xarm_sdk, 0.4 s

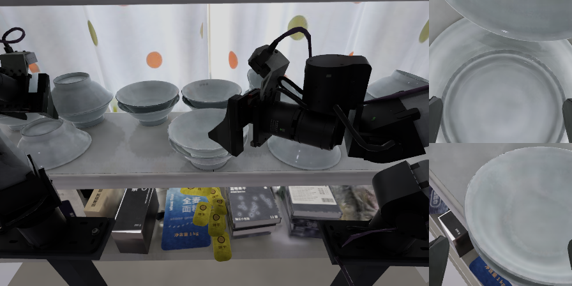R 150 -25 172, 61 79 -10, 79 -61 0, 86. L 297 488 111, 73 -1 -69, 0 -100 1, 86. Camera -241 -10 408, 81 3 -59, 3 -100 -1
right.set_servo_cartesian([149.7, -25.1, 172.2, -177.9, -84.0, 50.4])
right.set_gripper_position(841)
left.set_servo_cartesian([297.2, 487.9, 110.6, 178.8, -46.7, 0.9])
left.set_gripper_position(844)

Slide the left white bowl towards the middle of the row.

right.set_servo_cartesian([138.6, -8.4, 166.0, -239.1, -79.4, 115.0])
right.set_gripper_position(850)
left.set_servo_cartesian([326.1, 488.0, 83.8, 179.4, -46.8, 0.8])
left.set_gripper_position(848)
